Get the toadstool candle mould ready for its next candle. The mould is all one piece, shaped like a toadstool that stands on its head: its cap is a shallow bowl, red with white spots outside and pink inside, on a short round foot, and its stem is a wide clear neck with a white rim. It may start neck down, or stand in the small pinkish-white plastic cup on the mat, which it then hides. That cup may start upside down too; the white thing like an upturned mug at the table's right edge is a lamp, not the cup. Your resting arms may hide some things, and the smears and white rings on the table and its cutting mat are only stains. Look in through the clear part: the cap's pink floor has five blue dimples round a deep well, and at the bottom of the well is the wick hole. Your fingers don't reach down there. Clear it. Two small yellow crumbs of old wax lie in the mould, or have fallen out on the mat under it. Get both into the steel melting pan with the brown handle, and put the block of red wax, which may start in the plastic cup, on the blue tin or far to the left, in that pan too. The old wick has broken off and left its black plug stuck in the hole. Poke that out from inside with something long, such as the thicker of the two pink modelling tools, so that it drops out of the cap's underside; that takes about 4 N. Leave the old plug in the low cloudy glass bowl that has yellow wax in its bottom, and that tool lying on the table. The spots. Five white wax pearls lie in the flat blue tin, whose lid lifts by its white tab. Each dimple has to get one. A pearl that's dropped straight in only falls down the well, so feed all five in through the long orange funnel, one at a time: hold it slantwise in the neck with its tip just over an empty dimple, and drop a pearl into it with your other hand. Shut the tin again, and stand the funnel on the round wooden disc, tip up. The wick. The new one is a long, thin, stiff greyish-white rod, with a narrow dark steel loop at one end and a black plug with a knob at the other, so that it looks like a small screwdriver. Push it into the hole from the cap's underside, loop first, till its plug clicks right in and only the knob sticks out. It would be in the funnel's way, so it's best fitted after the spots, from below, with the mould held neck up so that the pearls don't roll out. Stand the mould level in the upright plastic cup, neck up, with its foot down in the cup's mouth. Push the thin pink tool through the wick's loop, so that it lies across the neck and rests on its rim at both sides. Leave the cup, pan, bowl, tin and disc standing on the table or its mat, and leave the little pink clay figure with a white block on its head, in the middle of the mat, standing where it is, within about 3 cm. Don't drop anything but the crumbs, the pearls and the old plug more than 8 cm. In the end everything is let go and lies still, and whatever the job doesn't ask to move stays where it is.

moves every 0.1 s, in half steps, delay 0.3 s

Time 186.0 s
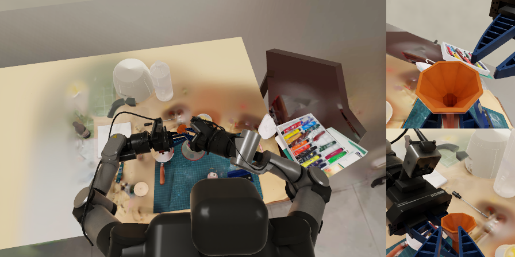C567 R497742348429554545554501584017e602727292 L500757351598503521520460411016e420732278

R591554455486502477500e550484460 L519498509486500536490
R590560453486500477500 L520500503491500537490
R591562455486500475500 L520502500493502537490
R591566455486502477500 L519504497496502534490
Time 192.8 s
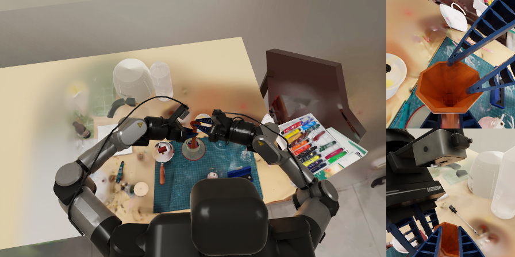C567 R506743359414534537539500592017e608731283 L507758353580558518546460421016e414704291

R509494495 L502500500503502505490
R518488489498500498500 L506498499505504509490
R546498471492502486500 L511494498507510516490
R567508455490504478500 L513494498510514522490
R581532445487506469500 L519494493516520525490
R586552438484506467500 L522494488522526526490
R586564438484504465500 L517498483524528523490
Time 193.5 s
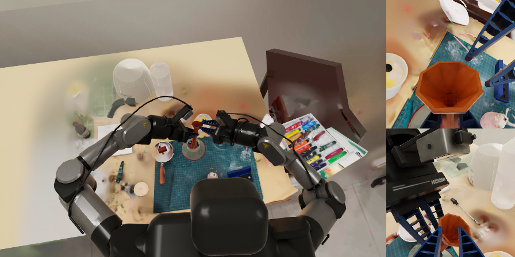C567 R513742355416541537541502591017e613728281 L509758353575564516546467417016e416701293

R586568438484506465500e537472462 L514500480525528519490
R584568440484506467500e531478463 L508506479522526514490
R579570441483504471500 L505506483521524510490
R579574443483506469500 L500506488513516504490
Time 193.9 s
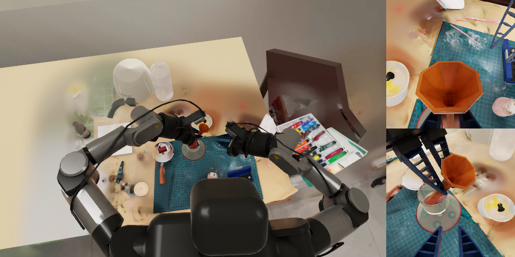C567 R531753342431564534546502589017e624719274 L512758350565574515533489406016e419695297

R579578441483506469500 L499502494508508501490
R574582440483504471500
R575586440483506471500
R569584443484504473500
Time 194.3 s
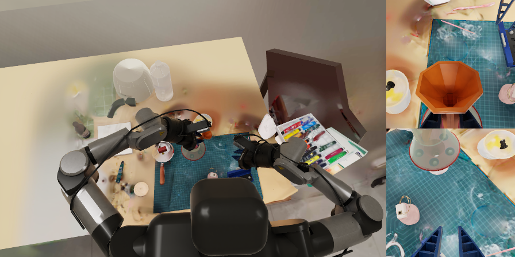C567 R548768331450582528550502586017e630714267 L513759347563576514519503402016e420694298

R567584445484504473500
R550564458487504480500
R530542471492502488500
R510520488
